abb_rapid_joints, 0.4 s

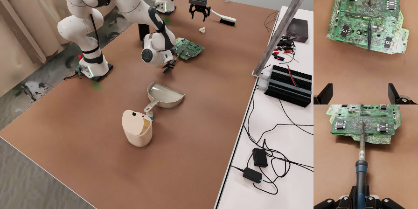R joints -17 30 38 -138 88 155 -155, 420 -243 26, 6 72 -69, 100 -8 0, 19. L joints 7 21 -51 -116 19 130 37, 454 138 188, 0 -5 -100, -100 0 0, 88. Camera 850 -1140 859, -32 52 -79, 87 50 -2
T_ROB_R: MoveAbsJ [-17.3,30.1,38.1,-138.1,88.5,155.3,-155.5], vmax, fine, tool0;
T_ROB_R: g_MoveTo 18.8;
T_ROB_L: MoveAbsJ [7.1,21.2,-51.0,-116.0,19.3,129.5,37.1], vmax, fine, tool0;
T_ROB_L: g_MoveTo 88.4;

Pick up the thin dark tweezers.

T_ROB_R: g_MoveTo 43.1;
T_ROB_L: MoveAbsJ [6.9,22.0,-50.8,-115.4,19.5,129.4,37.0], vmax, fine, tool0;
